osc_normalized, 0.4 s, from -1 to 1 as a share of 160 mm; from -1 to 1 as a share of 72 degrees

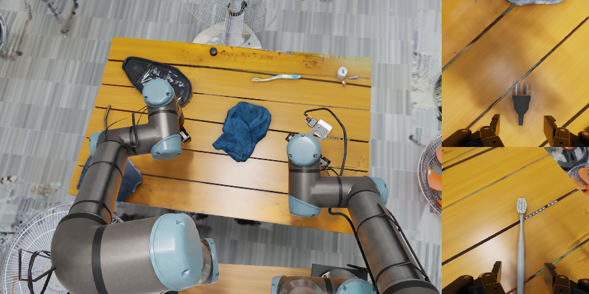R 409 -151 77, 27 -17 -95, -54 -84 0, 58. L 428 263 59, 0 1 -100, 70 71 0, 59. Camera 73 -2 1207, 27 10 -96, 13 -99 -7

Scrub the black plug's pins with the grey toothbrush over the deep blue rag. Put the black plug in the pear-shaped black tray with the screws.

[0.015, -0.009, -0.207, -0.030, -0.044, 0.000, 0.46, -0.003, 0.002, -0.141, 0.000, 0.000, 0.002, 0.04]
